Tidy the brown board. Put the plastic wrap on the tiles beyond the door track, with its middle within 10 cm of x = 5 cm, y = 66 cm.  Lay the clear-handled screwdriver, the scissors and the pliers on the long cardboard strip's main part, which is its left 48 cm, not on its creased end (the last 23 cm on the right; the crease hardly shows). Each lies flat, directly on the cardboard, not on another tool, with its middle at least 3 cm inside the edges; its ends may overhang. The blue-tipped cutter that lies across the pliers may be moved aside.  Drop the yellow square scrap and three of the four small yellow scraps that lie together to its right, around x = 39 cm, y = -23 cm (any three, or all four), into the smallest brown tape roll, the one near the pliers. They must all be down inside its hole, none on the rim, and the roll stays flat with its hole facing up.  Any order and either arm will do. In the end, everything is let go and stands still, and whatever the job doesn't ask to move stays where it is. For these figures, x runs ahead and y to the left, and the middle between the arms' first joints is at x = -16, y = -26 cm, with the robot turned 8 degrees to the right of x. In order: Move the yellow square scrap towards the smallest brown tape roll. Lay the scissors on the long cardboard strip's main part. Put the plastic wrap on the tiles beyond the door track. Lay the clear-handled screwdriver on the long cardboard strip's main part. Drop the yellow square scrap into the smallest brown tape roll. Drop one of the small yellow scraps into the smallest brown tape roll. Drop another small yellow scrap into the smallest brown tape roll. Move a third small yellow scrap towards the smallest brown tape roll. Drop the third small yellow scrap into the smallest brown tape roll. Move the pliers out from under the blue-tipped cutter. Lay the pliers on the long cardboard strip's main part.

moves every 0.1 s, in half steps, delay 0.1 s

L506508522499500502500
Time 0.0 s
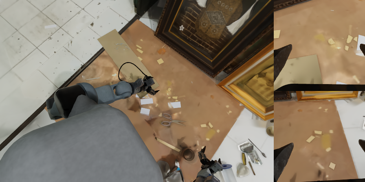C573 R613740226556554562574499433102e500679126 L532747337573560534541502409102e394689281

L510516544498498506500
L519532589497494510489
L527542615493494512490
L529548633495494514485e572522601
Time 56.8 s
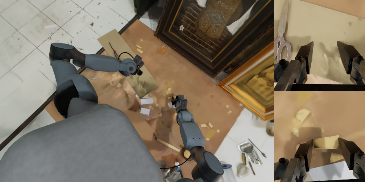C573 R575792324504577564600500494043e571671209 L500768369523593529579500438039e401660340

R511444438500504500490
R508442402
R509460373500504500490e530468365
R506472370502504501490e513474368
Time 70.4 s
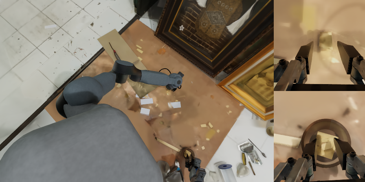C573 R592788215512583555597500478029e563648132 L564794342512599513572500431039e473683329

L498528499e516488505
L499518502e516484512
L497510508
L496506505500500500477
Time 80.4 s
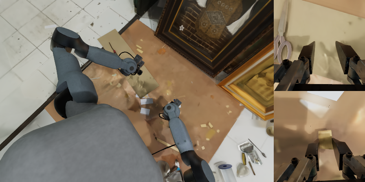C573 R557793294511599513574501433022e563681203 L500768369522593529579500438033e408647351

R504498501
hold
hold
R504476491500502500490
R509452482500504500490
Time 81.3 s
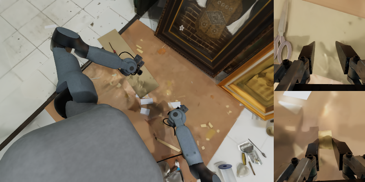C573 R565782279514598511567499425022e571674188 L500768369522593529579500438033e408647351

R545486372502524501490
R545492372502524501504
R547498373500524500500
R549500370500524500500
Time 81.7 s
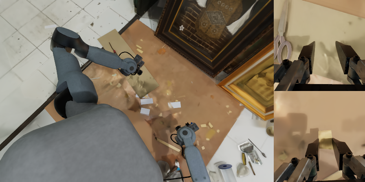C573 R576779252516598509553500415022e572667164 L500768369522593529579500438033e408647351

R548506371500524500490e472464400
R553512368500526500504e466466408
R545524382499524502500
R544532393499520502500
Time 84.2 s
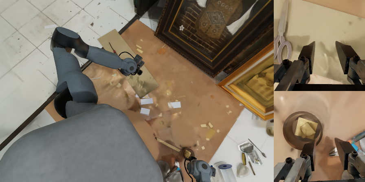C573 R586779203511599496471500404032e562652133 L500768369522593529579500438033e408647351

R482500454504568505500e467500468
R480504453505568506500
R482510454505568506500
R484514451505568504500
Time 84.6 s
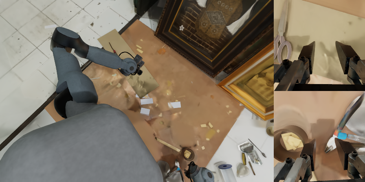C573 R582779194503600496428500430032e556652127 L500768369522593529579500438033e408647351

R484526454505560504505e428536467
R485536457505554504505
R487540470505538504500
R494540481502520501500e448548499
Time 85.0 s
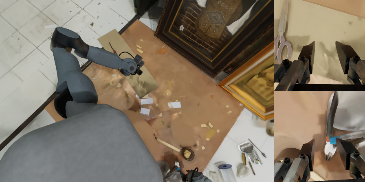C573 R579785186500600499407500464036e545657122 L500768369522593529579500438033e408647351

R501522496500508500500e468534503
R496508499
hold
hold
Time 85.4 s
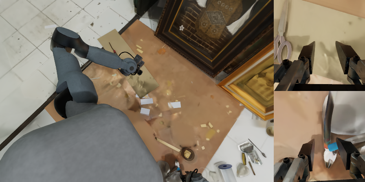C573 R578789184500600499405500469036e539662122 L500768369522593529579500438033e408647351

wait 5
R498508499
R500518497500502500500
R499528494e467534508
R499532494500502500500e457542511
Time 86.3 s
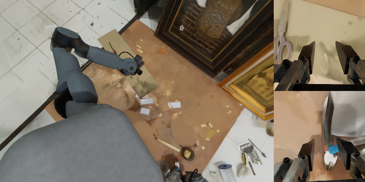C573 R579791184500600499405500470036e538664123 L500768369522593529579500438033e408647351

R496532495
R502528494502504501500
R502518497e470528510
R504510501e464532511
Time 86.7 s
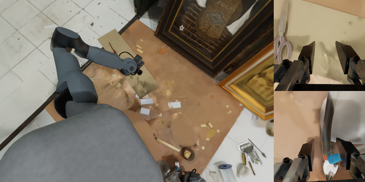C573 R578797183499600499404499471036e532670125 L500768369522593529579500438033e408647351

R499504504501502498464
R500502500501502498464
R502500501500500500474
R503500502500500500482
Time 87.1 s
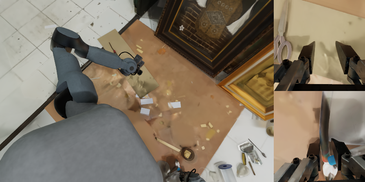C573 R578798183499600500404499472019e528674126 L500768369522593529579500438033e408647351

R503500502500500500482
R502500501501500498482
R508498506
R513496510
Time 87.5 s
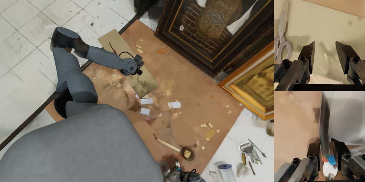C573 R578798183500600500404500472019e528674126 L500768369522593529579500438033e408647351

R520490517
R523486519e491524518
R521470518e488520513
R516456519
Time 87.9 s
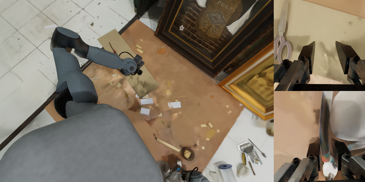C573 R582796185500600499404500471019e528675128 L500768369522593529579500438033e408647351

R512438511
R506430505
R503454502e490492490
R500484503e487506500
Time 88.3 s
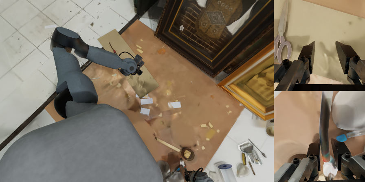C573 R584785186500600500404500472019e528673126 L500768369522593529579500438033e408647351

R494498505
R498498503
hold
hold
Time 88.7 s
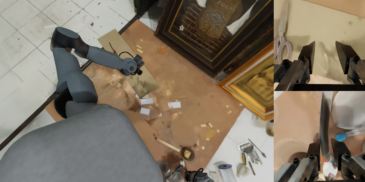C573 R583784187500600500404500472019e527674126 L500768369522593529579500438033e408647351

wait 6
R496486519500490500490
R490472540500482500490
R481470590500462500490
R470476625500446500490
R465484648503438500490
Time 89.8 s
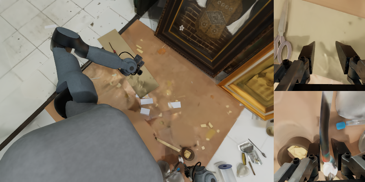C573 R581779198500600499411499454019e532675129 L500768369522593529579500438033e408647351

R465490648503438500490
R465494645502440501490
R465498645500440500490
R469502643500440500490
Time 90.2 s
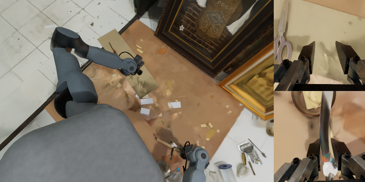C573 R574777227500600500439500421019e542683145 L500768369522593529579500438033e408647351

R467504642500440500490e557522612
R469512639500440500490e556512616
R471516637498440499490
R470532635498442499490
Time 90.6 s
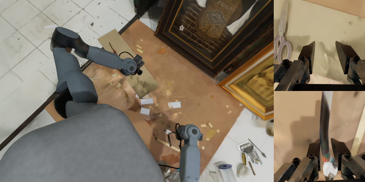C573 R567778255500600500478500402019e551688168 L500768369522593529579500438033e408647351

R471544630498442499490
R478566601498454499490
R486580577498466499490e504496600
R493574532497482500490e504494562
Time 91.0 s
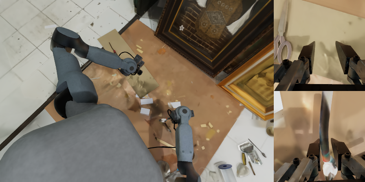C573 R561788281500600501515501401019e553691191 L500768369522593529579500438033e408647351

R502556507496494499490
R505532496
R500518500
R498506503500498500518
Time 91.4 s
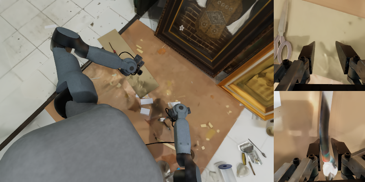C573 R561797283500600499520499402019e553690199 L500768369522593529579500438033e408647351

R499504502500498500518
R499502502500500500515
R497502500500500500505
R497502500
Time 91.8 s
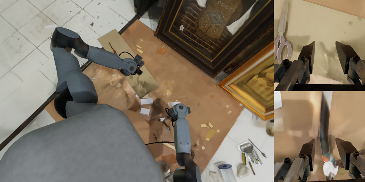C573 R562797283500600499521499402035e553690199 L500768369522593529579500438033e408647351

R497504500
hold
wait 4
R501480496
R503460492501498498500
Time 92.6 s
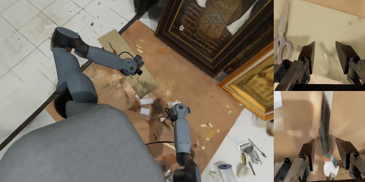C573 R561797283500600499521499402035e553690198 L500768369522593529579500438033e408648351

R518432469502496494509 L515504479500504500500
R530416445504496491509 L529506457499510502500
R539420427506494489515 L557510416496518502500
R538428419505492486511e539458397 L573512395495522504500
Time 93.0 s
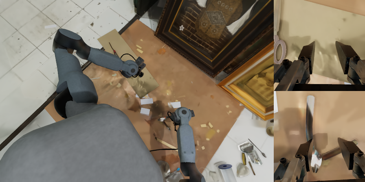C573 R566785274505600500523499403044e558687187 L504769363523593528576501435033e411651350

R541438411505492486516e536450395 L585514379492524504500
R543442408505492486512 L582514382494524505500
R545448409505492486517 L583514385495524504505e566578472
R542454407505492486512 L582518386496524505505e573574469
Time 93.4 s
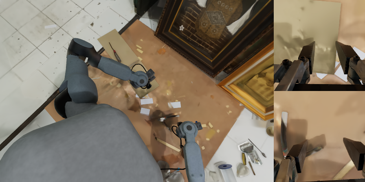C573 R576773256515599504527499404062e564677165 L520772340523595519563500423034e422665347

R544456403506492485517 L579520389495522506505
R545458402506492485512 L579520389495524506500
R545462399505492486518 L578524391496524505500
R545464399505490486513 L578528391498524506500
